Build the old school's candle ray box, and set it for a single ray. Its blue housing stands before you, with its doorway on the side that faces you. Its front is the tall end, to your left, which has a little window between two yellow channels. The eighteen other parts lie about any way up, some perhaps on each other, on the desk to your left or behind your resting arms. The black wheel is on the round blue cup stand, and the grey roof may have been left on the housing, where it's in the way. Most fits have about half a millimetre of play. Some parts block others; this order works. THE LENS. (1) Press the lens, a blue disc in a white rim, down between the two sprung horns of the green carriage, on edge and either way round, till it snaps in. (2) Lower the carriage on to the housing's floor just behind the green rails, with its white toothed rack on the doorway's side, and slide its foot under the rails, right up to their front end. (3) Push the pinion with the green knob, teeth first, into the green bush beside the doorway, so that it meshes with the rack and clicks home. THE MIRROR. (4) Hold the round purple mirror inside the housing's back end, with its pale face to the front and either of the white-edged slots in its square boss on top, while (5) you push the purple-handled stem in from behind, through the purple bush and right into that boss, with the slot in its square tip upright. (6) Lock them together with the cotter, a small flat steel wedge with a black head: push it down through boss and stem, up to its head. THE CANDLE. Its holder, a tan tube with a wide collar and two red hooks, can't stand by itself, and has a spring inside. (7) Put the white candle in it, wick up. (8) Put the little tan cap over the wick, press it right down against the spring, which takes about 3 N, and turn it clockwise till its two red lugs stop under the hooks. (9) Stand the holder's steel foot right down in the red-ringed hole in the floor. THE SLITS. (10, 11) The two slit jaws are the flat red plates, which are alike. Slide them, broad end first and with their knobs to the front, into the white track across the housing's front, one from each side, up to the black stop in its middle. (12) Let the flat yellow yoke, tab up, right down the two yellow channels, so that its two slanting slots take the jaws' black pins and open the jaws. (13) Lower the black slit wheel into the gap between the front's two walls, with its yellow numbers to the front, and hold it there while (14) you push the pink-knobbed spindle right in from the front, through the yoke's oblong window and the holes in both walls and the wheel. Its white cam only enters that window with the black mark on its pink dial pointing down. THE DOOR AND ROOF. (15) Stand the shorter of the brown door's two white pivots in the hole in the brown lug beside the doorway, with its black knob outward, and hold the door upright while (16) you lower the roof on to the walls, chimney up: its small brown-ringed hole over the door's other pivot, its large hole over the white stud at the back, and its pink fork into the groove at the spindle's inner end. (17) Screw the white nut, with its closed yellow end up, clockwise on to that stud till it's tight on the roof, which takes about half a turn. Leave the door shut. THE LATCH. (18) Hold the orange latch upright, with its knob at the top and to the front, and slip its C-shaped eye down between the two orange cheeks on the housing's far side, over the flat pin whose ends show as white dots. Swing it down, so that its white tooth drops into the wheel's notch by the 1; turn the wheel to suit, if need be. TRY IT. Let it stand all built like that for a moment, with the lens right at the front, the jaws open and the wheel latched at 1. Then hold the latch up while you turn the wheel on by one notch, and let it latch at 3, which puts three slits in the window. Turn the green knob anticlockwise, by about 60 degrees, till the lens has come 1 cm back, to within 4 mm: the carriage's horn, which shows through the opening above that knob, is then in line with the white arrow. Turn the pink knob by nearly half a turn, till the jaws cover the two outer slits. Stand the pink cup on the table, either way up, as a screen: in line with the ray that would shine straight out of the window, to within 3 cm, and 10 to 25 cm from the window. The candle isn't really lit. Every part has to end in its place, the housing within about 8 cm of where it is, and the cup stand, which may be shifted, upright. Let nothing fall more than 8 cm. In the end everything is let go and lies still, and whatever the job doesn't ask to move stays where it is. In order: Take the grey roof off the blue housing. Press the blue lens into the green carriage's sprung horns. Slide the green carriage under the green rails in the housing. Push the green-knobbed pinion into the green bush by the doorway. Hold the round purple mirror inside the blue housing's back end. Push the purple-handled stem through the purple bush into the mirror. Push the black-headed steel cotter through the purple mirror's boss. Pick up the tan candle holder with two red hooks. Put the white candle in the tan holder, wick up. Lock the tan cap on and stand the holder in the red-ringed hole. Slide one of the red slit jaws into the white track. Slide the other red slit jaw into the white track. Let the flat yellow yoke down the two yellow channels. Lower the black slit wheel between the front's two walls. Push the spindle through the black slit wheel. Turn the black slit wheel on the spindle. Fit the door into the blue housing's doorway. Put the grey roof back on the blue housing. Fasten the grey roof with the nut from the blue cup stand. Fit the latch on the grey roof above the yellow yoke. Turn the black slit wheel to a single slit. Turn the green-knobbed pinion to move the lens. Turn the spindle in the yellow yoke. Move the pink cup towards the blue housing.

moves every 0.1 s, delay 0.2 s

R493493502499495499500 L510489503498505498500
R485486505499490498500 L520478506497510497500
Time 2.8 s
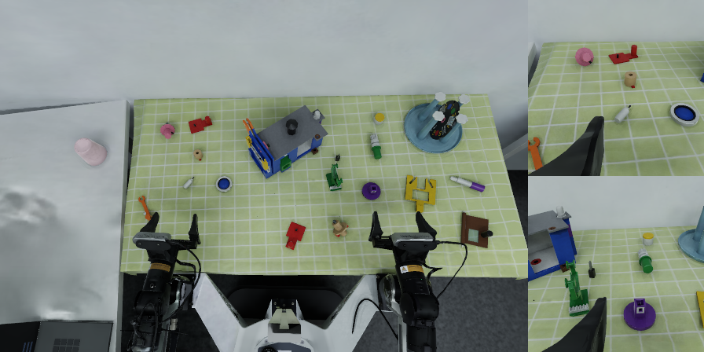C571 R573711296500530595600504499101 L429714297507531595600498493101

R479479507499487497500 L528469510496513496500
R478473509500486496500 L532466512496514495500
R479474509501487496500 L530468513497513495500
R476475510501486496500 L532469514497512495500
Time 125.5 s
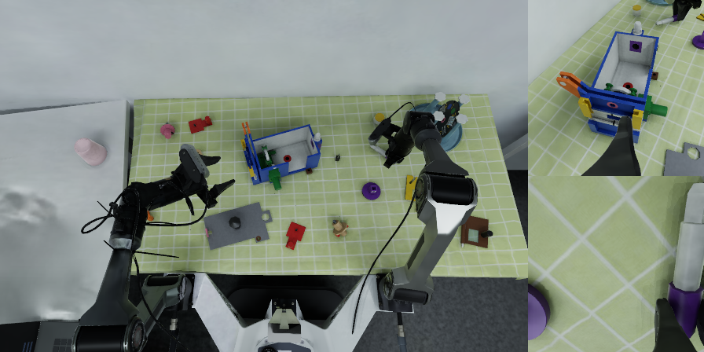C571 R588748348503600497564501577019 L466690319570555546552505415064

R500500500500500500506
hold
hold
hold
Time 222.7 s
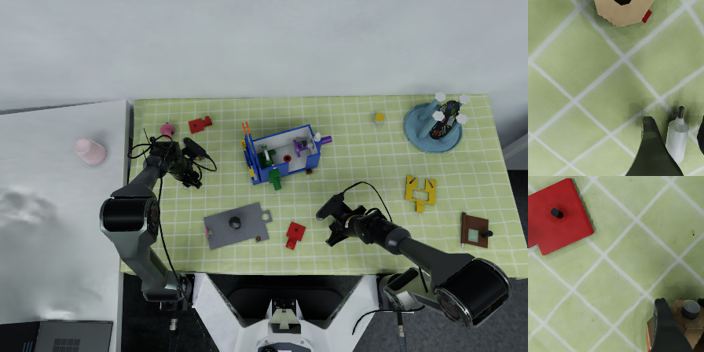C571 R539746296480596520571500570022 L426749334500600500577500436027

L501498502500499500494
L501498502500500500494
L501499502500500500494
hold
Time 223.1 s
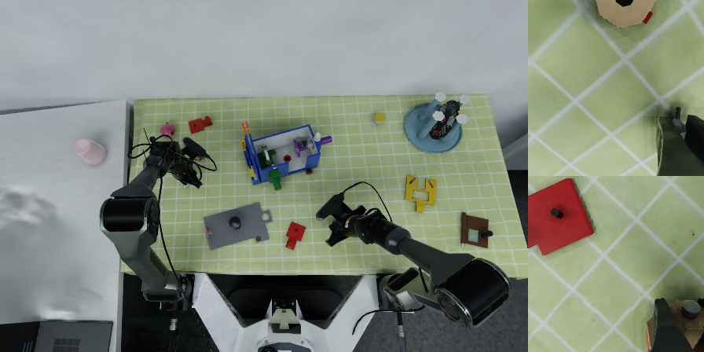C571 R539746296480596520571500570022 L426749334500600500577500437013

hold
hold
hold
hold
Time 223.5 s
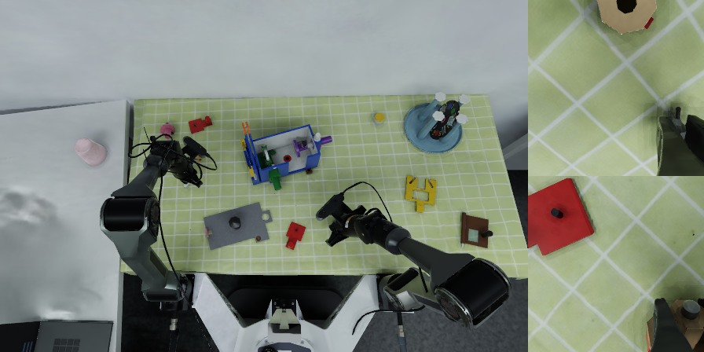C571 R539746296480596520571500570022 L426749335500600500577500437013

hold
R500490500 L500490500
R500480500 L499480499
R497467502501497499490 L503468504502499500490
R494458505504494498490 L507460509503499499490
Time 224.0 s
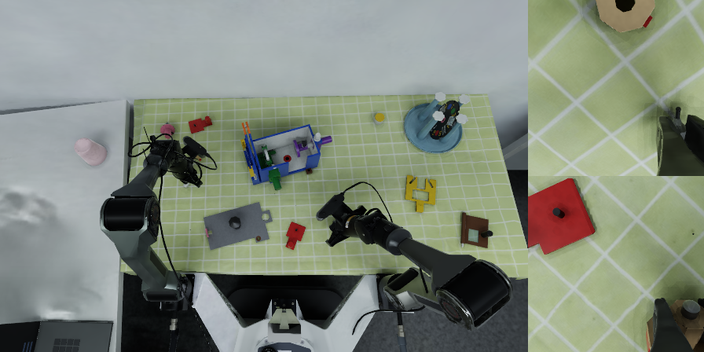C571 R539745295480596520571501570022 L426748334500600499577499437013

R491454509508488496490 L518456520507497497490
R489454511511484494490 L527455528509496495490
R488456513513482493490 L536457533510494492490
R487458514515482493490 L542460535511494490490
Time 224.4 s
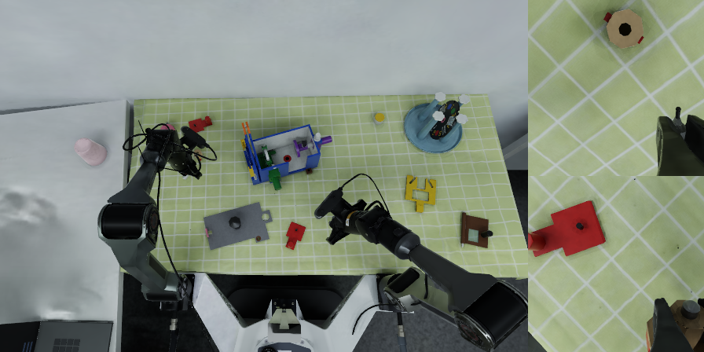C571 R536732297480595523565496576022 L430736339501600503578501438013

R487459514516482493490 L545462534511494488490
R486459514517482493490 L547465533510494487490
R485459515518483494490 L548465530509494486490
R485459516519483494490 L549464527508494486490
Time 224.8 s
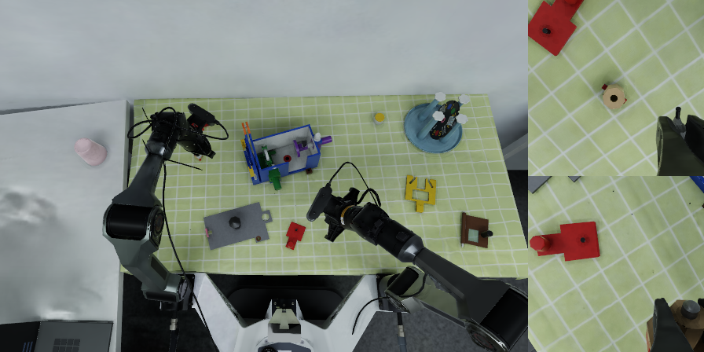C571 R531719301481592533547479586022 L443723351511598517582501443013

R487464516517485495490 L544466522507495487490
R489468516516487495490 L539468517506496488490
R490471515515489496490 L535471514505497488490
R490474515514489496490 L534471513505498488490
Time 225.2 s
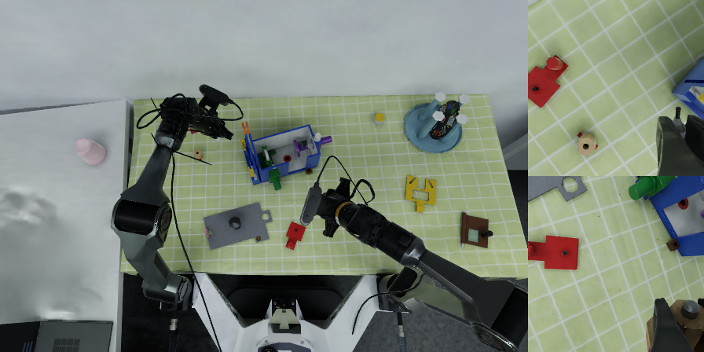C571 R526708305479586546529461587022 L459712360523594526585494447013

R490475515514489496490 L533470512505498488490
R490476516514489496490 L533468511505498488490
R489478517515489496490 L533467509504498487490
R488480518515488496490 L533466507504499487490
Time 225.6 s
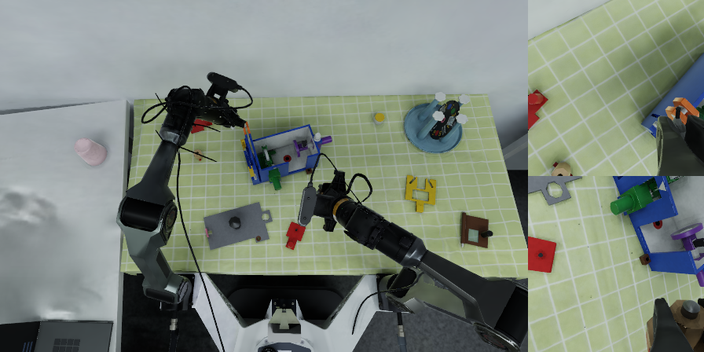C571 R524701309478581555516448584022 L470703364533589532585486449013

R488482519514488496490 L533466506504499487490
R488485519514488496490 L533466505504499487490
R488488520513488495490 L533466504503499486490
R489490521513489495490 L533465503503500486490
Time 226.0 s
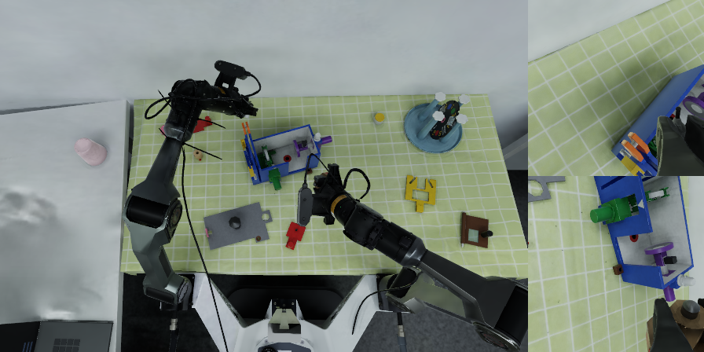C571 R521696313474574562503436577022 L480692367544582536583477450013

R489492520513488495490 L533465502503500486490
R488491519513488495490 L533464500502500486490
R488493518512487495490 L533465499502500486490
R489495517512487495490 L533466495501501486490
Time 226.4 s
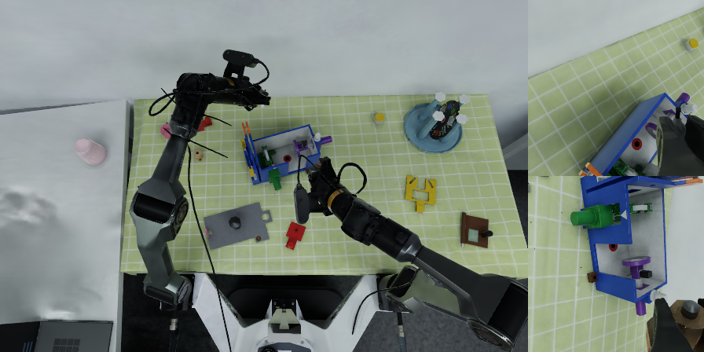C571 R518694318469567567489427568022 L491682368555574539580467449013

R489496517512487495490 L533467491500502485490
R489497515512488495490 L532468488499502486490
R487497515513486495490 L526481477497504489490
R486497516514484494490 L520494467495505493490
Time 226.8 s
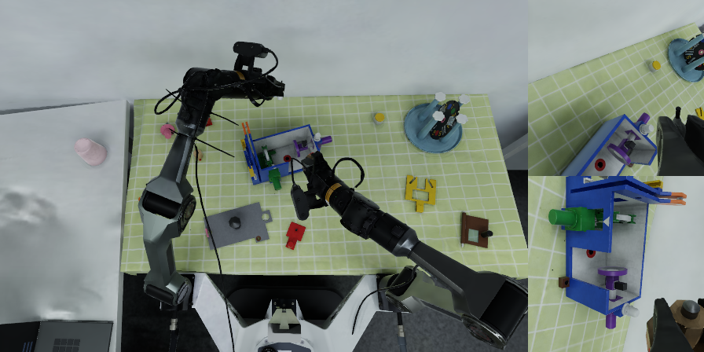C571 R514692323462560570476420556022 L502672367565565538574456449013

R490498513511488495490 L512499473496504496490
R489498512512488496490 L504500478499503498490
R488498512513487496490 L499503481500502499490
R491499510510489497490 L498501487
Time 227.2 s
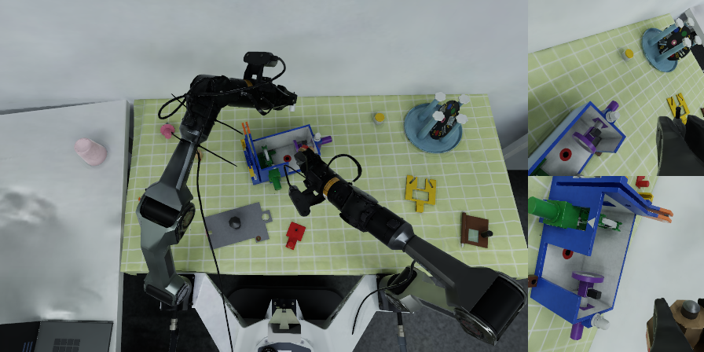C571 R510691327454553571464416540022 L508672357570564530569448450013

R491497510512488496490 L499499491502501498490
R490497511513487496490 L499497493503500498490
R488496511516485496490 L499498493503500498490
R488495511518484496490 L499498492504500497490
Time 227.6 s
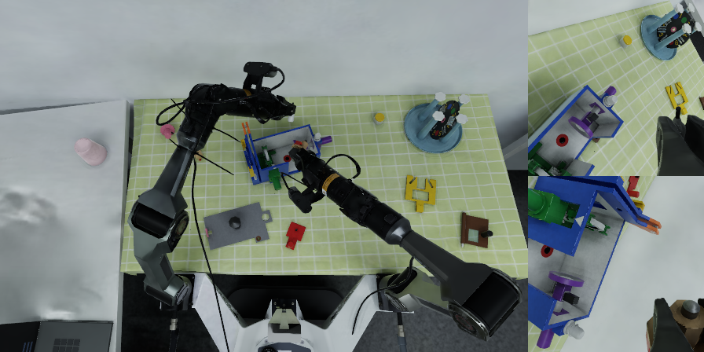C571 R507691330447547571455414523022 L507675352570566527569447450013

R489494510518483496490 L500496495504500497490
R490494507517483497490 L501494498504500498490
R493496504512488498490 L501492501503499498490
R495496504513490498490 L501492501503499498490
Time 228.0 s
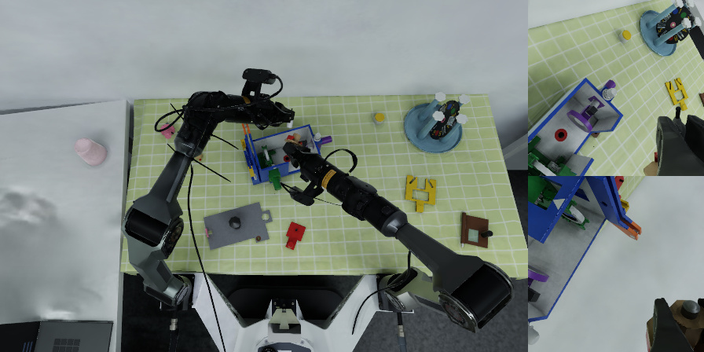C571 R503689333437536569449414497022 L506676349571566526568447449013

R495495505515490498490 L500492502503499498490
R497497504513492498490 L500492502503499498490
R497495504514491499490 L500494501503499498490
R498493504516490500490 L500497501
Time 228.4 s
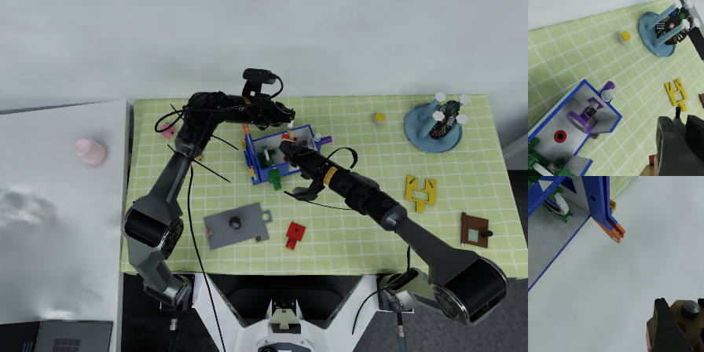C571 R501687334429527565447418477022 L507675350571565527568447449013

R499495504513493500490
R500498502507496500490
hold
R501501503
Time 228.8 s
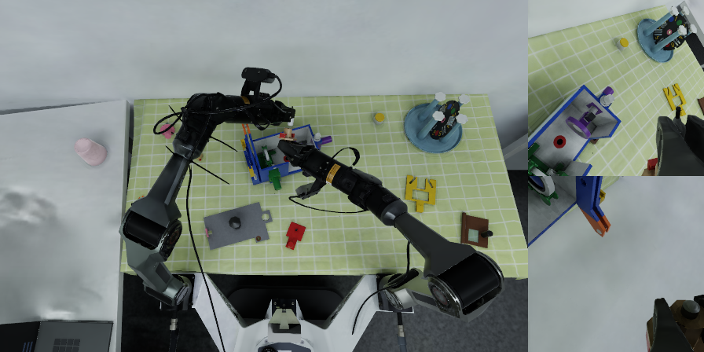C571 R500686334423519561450423460022 L507674350572563529567447448013

R501501503
R501501503
R501500502
hold
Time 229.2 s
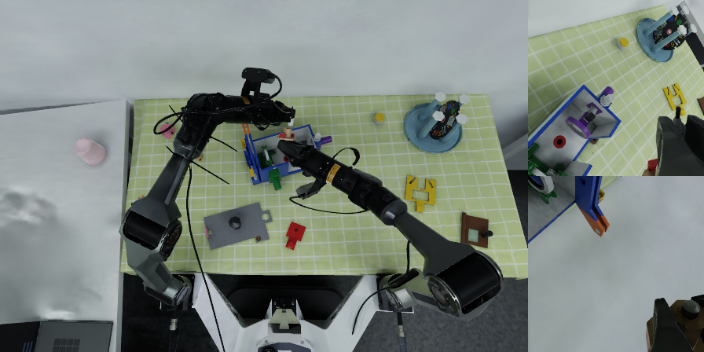C571 R500686334423518561450424459022 L507674350572563529567447448013

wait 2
L499500500499500501490
L498502500498501501490
L497502499497501501490
L497503499496501502490
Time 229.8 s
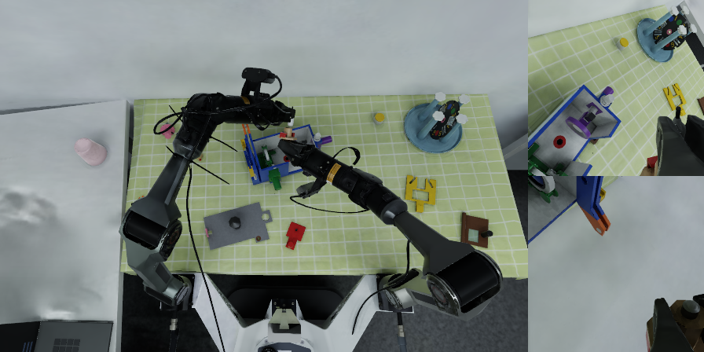C571 R501686335423518561450424459022 L507674350572563529567447448013

L498505499496501502490
L497505500496501502490
L498506499496501502490
L499506498497501501490
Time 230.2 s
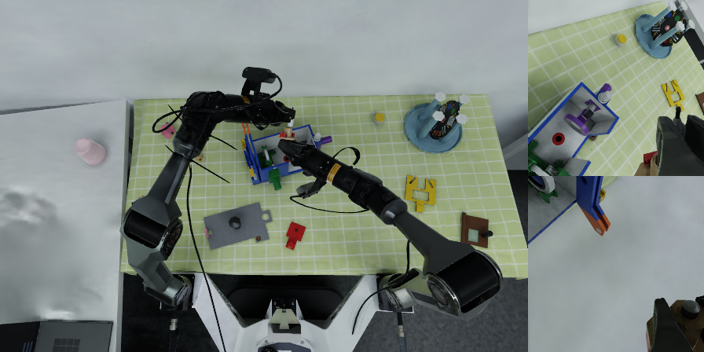C571 R501686335423518561450423460022 L507674349572564527567447447013

L499506498497500501490
L499507498497500501490
L499507497
L498507496
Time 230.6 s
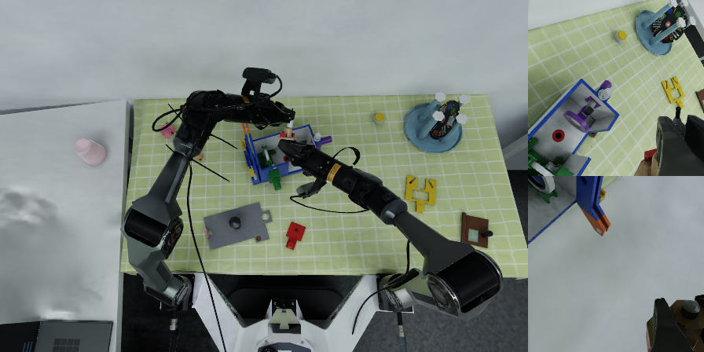C571 R500686335423518561450423460022 L507674349572565525567447448013

L498507495
L498507494
L498507494
L498507495
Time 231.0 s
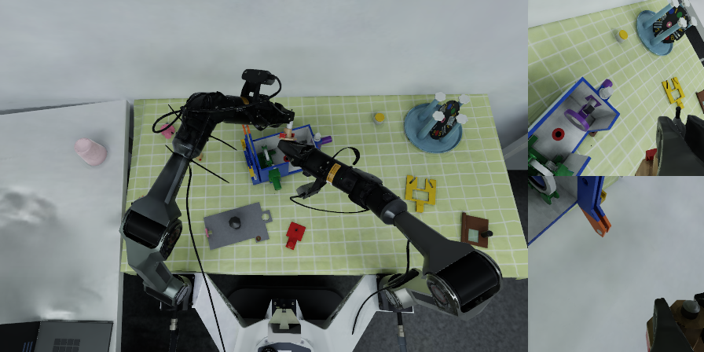C571 R500686335423519561450424459022 L506675348572565526567446449013

L499507495498502502490
L499507495498502502490
L499507495498502502490
L499507495497502502490
